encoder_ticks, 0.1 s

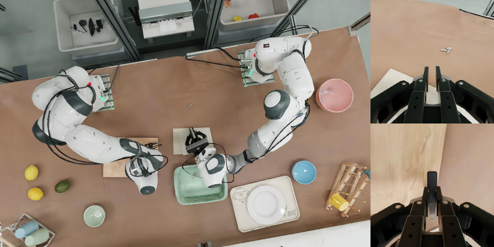R joints 28 26 5 -117 17 112 114, 337 -216 64, -57 0 -82, -82 2 57, 12. L joints -7 59 -42 -87 -12 98 122, 292 41 88, -85 -15 -50, -23 97 10, 14. Camera 344 -4 1380, -7 1 -100, 18 98 0
2369,2347,2106,719,2241,3325,3339,12,1964,2720,1570,1059,1914,3165,3440,14

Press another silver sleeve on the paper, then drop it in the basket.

2369,2347,2106,719,2241,3325,3339,0,1947,2705,1557,1012,1962,3153,3495,14
